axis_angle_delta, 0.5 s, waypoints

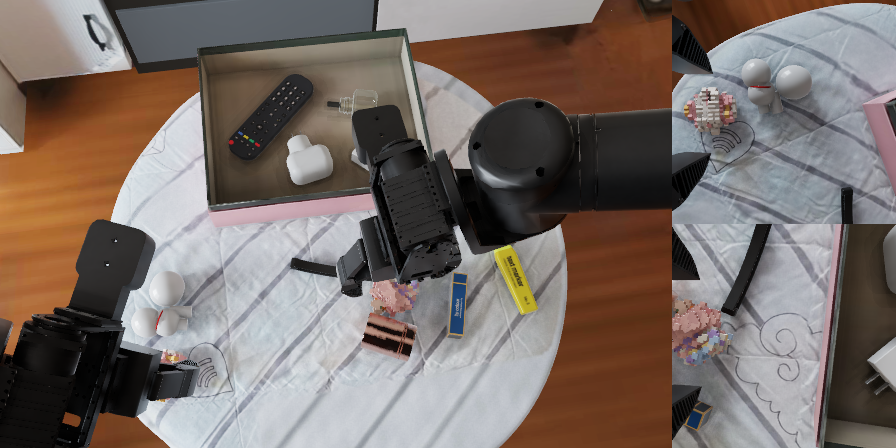R 369 -77 45, 1 0 -100, 6 -100 0, 81. L 311 195 82, 23 -10 -97, -42 -91 0, 66. Camera 157 28 754, 38 -7 -92, -17 -99 0

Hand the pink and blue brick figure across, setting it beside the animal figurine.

right position: -0.7 0.0 -3.5; rotation: 0.03 -0.96 -0.26 4.1; gripper: 8.1
left position: 0.0 0.0 0.0; rotation: -0.17 -0.98 -0.13 0.1; gripper: 6.6
